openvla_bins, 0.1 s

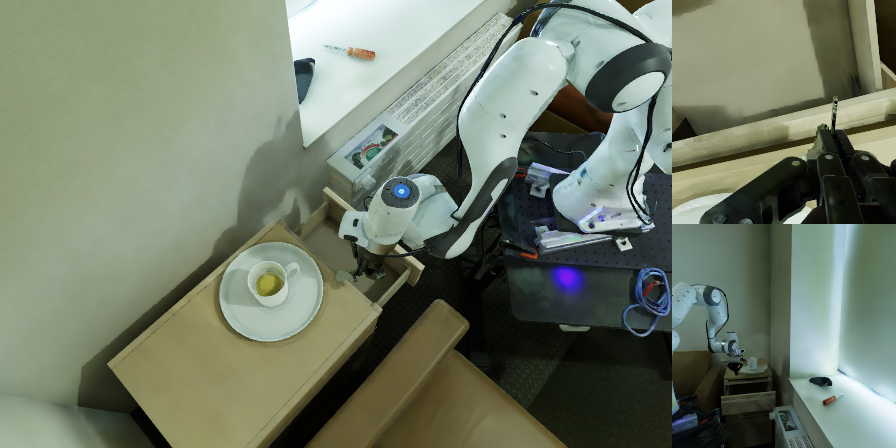R 65 118 1093, -16 51 84, 49 78 -39, 6. Camera 1266, 0 -45 -89

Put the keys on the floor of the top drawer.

130 123 131 128 128 128 0
